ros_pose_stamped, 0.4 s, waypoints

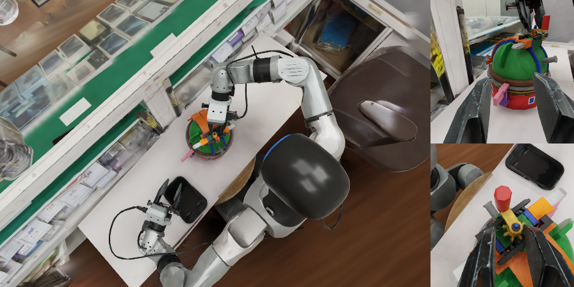R 242 5 176, -45 54 -71, 77 64 -1, 22. L 213 201 157, 45 -89 5, -89 -45 0, 33. Camera 82 155 919, 18 -16 -97, -67 -74 0
right_pose: {position: {x: 0.2421, y: 0.0051, z: 0.1756}, orientation: {x: -0.396, y: -0.836, z: -0.158, w: 0.346}}
right_gripper: {position: 0.0221}
left_pose: {position: {x: 0.2131, y: 0.2008, z: 0.1568}, orientation: {x: 0.587, y: -0.358, z: 0.619, w: 0.380}}
left_gripper: {position: 0.0332}

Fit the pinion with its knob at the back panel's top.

right_pose: {position: {x: 0.2450, y: 0.0024, z: 0.1856}, orientation: {x: -0.394, y: -0.836, z: -0.161, w: 0.345}}
right_gripper: {position: 0.0217}
left_pose: {position: {x: 0.2134, y: 0.2007, z: 0.1576}, orientation: {x: 0.589, y: -0.360, z: 0.617, w: 0.377}}
left_gripper: {position: 0.0322}
